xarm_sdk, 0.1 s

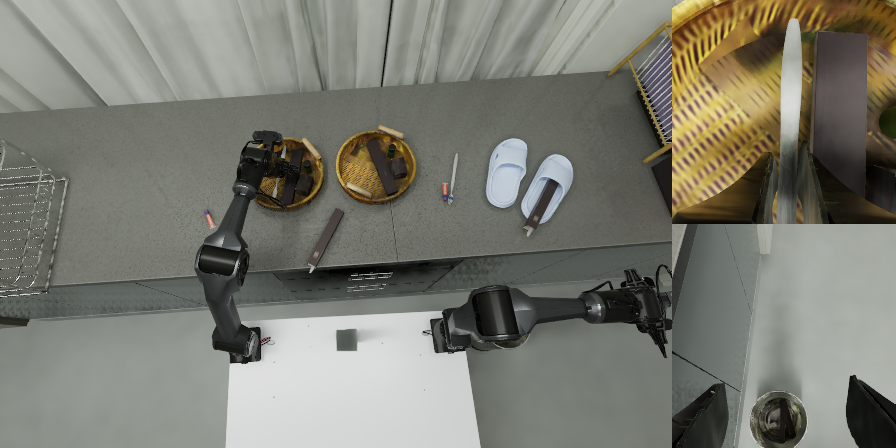R 22 -678 174, 7 -67 -74, -99 -10 0, 60. L 483 166 62, 41 -9 -91, -20 -98 0, 9. Camera -43 -8 1017, 33 2 -94, -5 -100 -3
right.set_servo_cartesian([21.7, -677.9, 173.6, 179.9, -42.3, -84.2])
right.set_gripper_position(508)
left.set_servo_cartesian([482.7, 166.3, 62.1, 179.7, -25.0, -11.3])
left.set_gripper_position(78)

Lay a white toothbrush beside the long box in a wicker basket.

right.set_servo_cartesian([21.8, -678.0, 173.8, 179.9, -42.2, -84.2])
left.set_servo_cartesian([484.6, 167.1, 46.4, 179.7, -25.0, -11.0])
left.set_gripper_position(2)
